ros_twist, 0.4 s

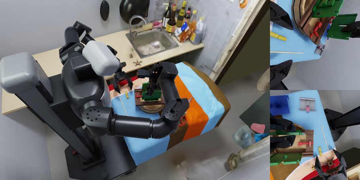R 357 -14 202, -24 9 -97, 33 94 0, 8. L 251 127 89, 0 -89 -46, -97 -12 23, 92. Camera 32 -555 1146, 23 53 -82, 92 -40 0

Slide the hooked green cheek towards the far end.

right_twist: {linear: {x: -0.002, y: 0.001, z: -0.012}, angular: {x: 0.00, y: 0.00, z: 0.00}}
right_gripper: {position: 0.000}
left_twist: {linear: {x: 0.016, y: -0.029, z: -0.087}, angular: {x: -0.04, y: -0.41, z: 0.14}}
left_gripper: {position: 0.092}
